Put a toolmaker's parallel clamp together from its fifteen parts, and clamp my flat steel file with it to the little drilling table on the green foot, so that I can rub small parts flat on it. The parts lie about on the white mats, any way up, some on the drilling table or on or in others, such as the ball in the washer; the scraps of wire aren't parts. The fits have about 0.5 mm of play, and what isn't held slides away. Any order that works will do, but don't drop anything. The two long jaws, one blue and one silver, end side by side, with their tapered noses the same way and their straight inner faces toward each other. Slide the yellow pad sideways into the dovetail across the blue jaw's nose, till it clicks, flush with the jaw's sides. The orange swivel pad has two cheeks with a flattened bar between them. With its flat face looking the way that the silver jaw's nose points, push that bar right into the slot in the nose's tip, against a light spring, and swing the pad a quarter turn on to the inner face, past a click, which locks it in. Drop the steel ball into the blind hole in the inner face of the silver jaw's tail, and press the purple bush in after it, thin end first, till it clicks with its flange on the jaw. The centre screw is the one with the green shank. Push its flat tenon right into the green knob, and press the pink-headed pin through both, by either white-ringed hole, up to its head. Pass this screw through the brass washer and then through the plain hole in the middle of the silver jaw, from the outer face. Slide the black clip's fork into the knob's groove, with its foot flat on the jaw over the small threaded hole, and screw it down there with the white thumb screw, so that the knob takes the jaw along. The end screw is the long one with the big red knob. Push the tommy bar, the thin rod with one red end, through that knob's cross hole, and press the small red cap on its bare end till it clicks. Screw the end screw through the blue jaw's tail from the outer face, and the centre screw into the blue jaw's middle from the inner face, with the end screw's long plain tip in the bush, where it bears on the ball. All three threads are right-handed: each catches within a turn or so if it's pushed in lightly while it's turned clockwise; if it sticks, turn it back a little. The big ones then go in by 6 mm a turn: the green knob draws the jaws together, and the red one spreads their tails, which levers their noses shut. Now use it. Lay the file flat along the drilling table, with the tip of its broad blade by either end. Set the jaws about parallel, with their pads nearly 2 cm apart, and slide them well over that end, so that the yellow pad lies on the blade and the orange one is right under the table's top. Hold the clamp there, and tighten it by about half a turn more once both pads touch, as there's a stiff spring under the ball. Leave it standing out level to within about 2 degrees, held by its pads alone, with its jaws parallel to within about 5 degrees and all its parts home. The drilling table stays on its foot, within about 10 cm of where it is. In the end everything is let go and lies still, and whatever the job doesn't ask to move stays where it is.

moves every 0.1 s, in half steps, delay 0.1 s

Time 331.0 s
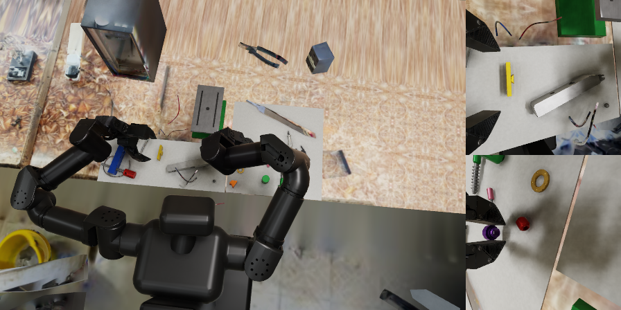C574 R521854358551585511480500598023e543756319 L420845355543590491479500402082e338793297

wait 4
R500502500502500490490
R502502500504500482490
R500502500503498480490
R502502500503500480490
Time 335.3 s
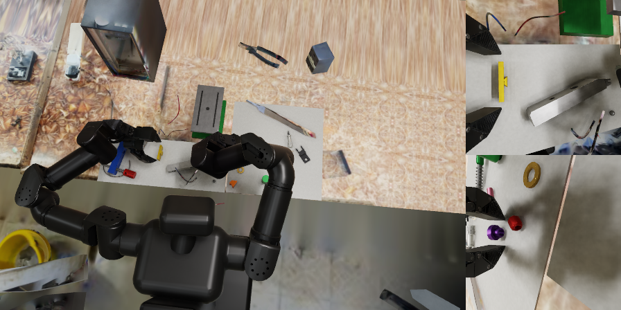C574 R522855358563576513480500598037e531758322 L423853355543590492482500402075e339797299

L507512495
L505512497
L505512495
L507510495
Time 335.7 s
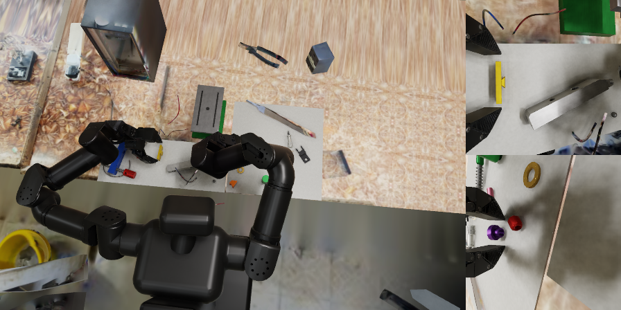C574 R522855358563576513480500598037e531758322 L424855355543590492482500402075e340797299

L507510497
L505506497
L503504497
L500502498
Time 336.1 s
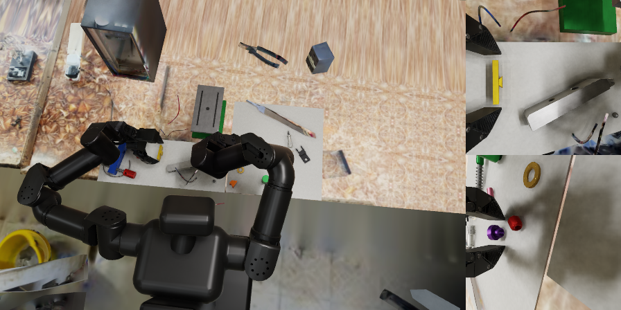C574 R522855358563576513480500598037e531758322 L425856355543590492482500402075e340798299

hold
L500500498500500500460
L500500498500500500460
L500500498500500500460
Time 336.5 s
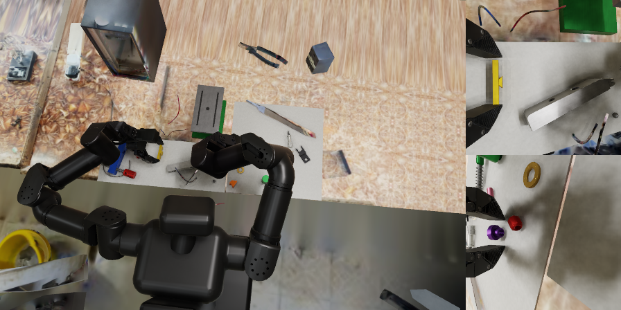C574 R522855358563576513480500598037e531758322 L425856355543590492482500402063e340798299

L500500498500500500460
L500500498500500500460
L500500500500500500460
hold
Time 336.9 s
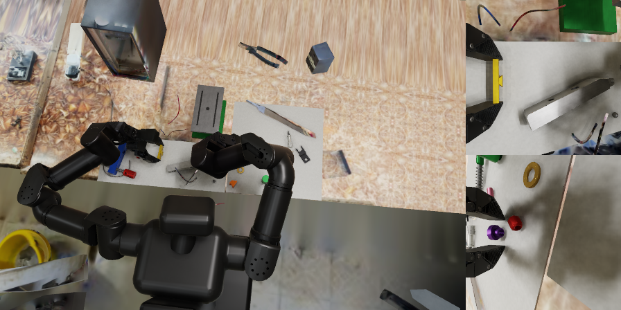C574 R522855358563576513480500598037e531758322 L425856355543590492482500402060e340798299

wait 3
R498488500
R496476499
R496468501
R496466499
R496466499
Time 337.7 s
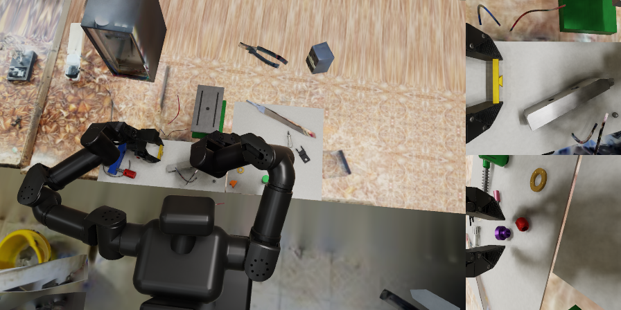C574 R521851357563576513480500598037e531755321 L425856355543590492482500402060e340798299

R498468500
R498468500
R498476500
R495478495493496515500
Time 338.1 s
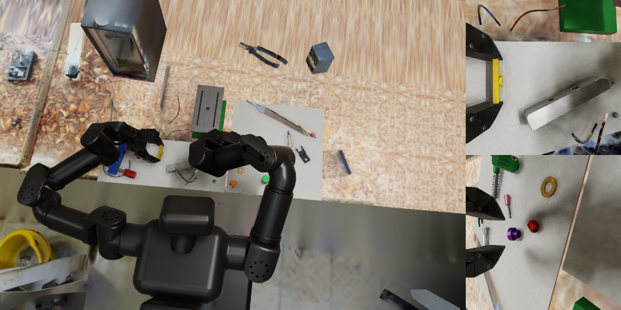C574 R520846357563576513480500598037e532750319 L425856355543590492482500402060e340798299

R491480486485492527500
R487478485487494532512
R479484483487494530512
R486490491494496519509
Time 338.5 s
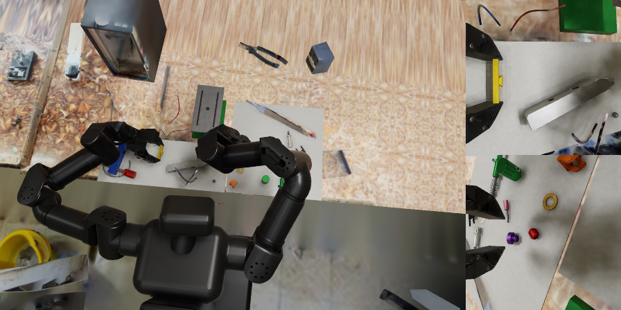C574 R517843354548587508475505597043e544748314 L425856355543590492482500402060e340798299

R486492491494498519500
R478492487490496524500
R480492489493498523500
R479494491493500521500
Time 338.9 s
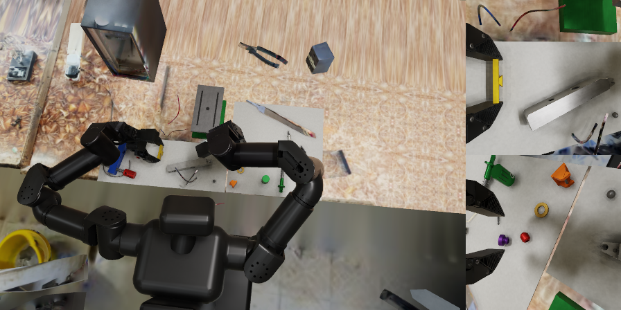C574 R513841352534594504471507595049e553749310 L425856355543590492482500402060e340798299

R474498488491498521500
R474496490493498523500e537532490
R485498494496500516500e526526494
R483500494497502514500
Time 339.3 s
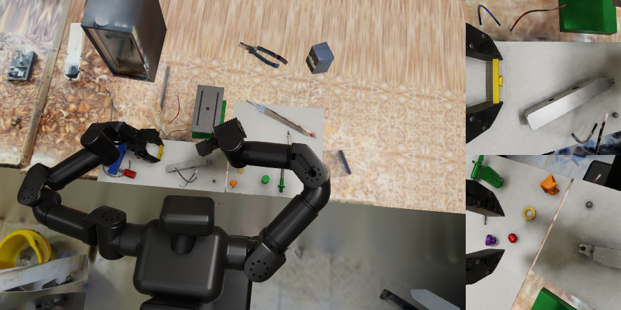C574 R508840350521598499469508595049e560753308 L425856355543590492482500402060e340798299

R476500490494500517500
R471500493494500519500
R476500497496502518500
R482500496497502514500 L500488500
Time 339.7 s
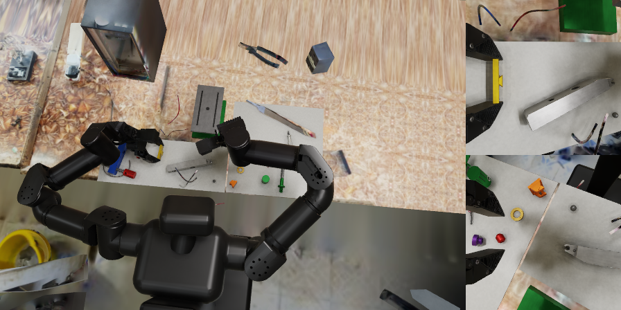C574 R503840348509599495468508594049e563757307 L425856355543590492482500402060e340798299

R486500497498502510500 L500476500
R484500498498502510500 L500468502
R484500498498500510500 L502466502
R486500499498502510500 L500466502
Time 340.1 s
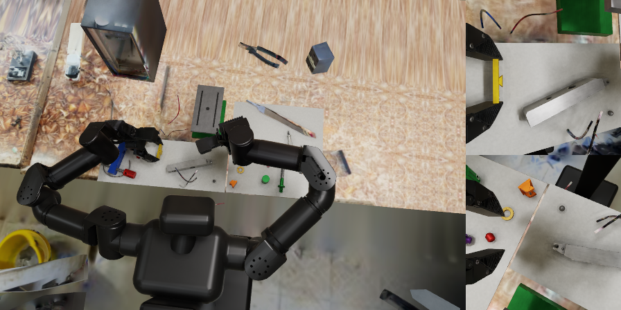C574 R500840347502600493467507594049e565759307 L424853355543590491482499402060e340797300

R484500498498502510500 L502464500
R484500498500502510500 L502464500
R486500497500502510500 L502468502
R486502497498502508500 L490478506502504500490
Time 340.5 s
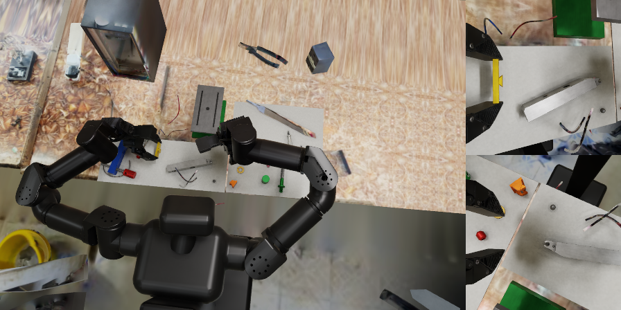C574 R496840347495600492468506595049e566761307 L424847355542590492482499402060e340796300

R482502496498500508500 L479486510500506500490
R480502497498502510500e506522501 L472492514500504500490
R480502497498502510500e506524501 L472492514500504500490
R482502498498502510500 L471494512498506502490
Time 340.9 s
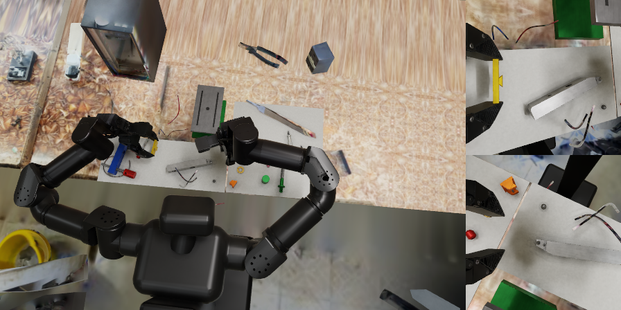C574 R492840346489599490468506595049e567764307 L421844356542590490478499402060e340794300

R482502498498502510500 L471494512498506502490
R482502498498504510500 L473494512498506500490
R484502498498502508500 L477494511
R484502498500502508500 L476494513500504500490
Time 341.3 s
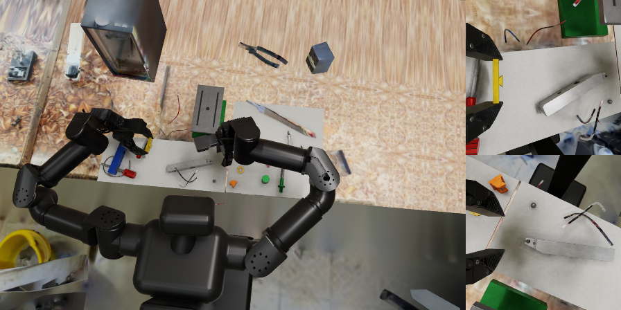C574 R488840345483598489469505595049e567767307 L415843359542590487474498403060e339794299

R480502499500504510500 L475494511
R480502497498504510500 L473496512
R480504497498502510500 L471496512500502502490
R480504497500504510500 L471496512500504502490
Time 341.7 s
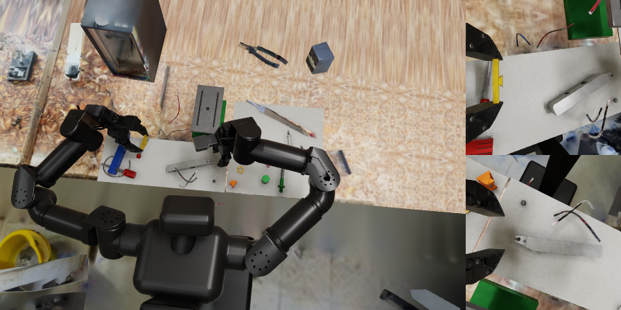C574 R484841345476596488470504595049e568770307 L410842361541590486472498404060e339793298

R480502497498504510500 L475494513
R480502497498502508500 L475494513500504500490
R480502499500502508500 L475494513
R476504497498502508500 L475496513
